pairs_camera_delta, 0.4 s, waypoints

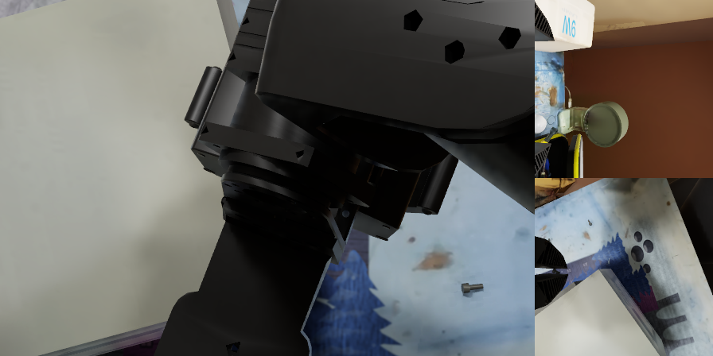R 24 4 747, 4 18 98, -94 -34 10, 5. L -241 -180 693, 10 -90 44, 100 8 -6, 94. Camera 854, -4 -17 -98

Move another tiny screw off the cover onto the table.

R: position x=+41 y=-3 z=+16 rotation rx=-0.4 ry=-1.5 rz=-10.2 grip=-5
